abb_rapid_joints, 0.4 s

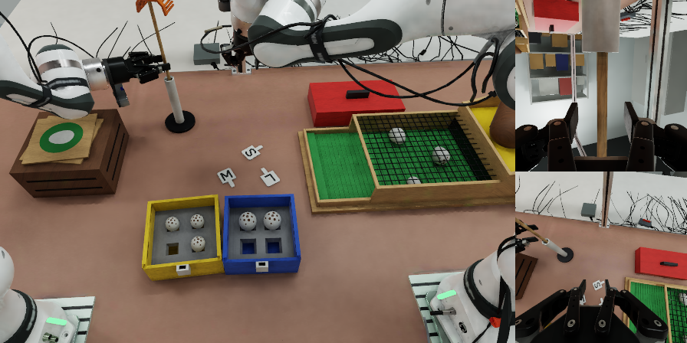R joints 25 25 26 -85 -32 122 53, 563 -15 332, 40 4 -92, 13 -99 1, 45. L joints 13 33 -22 -107 -101 122 -39, 702 237 260, 38 -92 -11, 92 39 -1, 50. Camera -195 7 869, 60 -4 -80, -7 -100 0
T_ROB_R: MoveAbsJ [25.4,25.1,25.9,-85.2,-31.9,122.3,53.5], vmax, fine, tool0;
T_ROB_R: g_MoveTo 44.7;
T_ROB_L: MoveAbsJ [12.7,32.7,-21.7,-106.8,-101.0,122.2,-38.8], vmax, fine, tool0;
T_ROB_L: g_MoveTo 49.8;

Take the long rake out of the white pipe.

T_ROB_R: g_MoveTo 45.1;
T_ROB_L: MoveAbsJ [12.8,33.7,-22.0,-106.1,-102.1,122.5,-37.8], vmax, fine, tool0;
T_ROB_L: g_MoveTo 8.6;
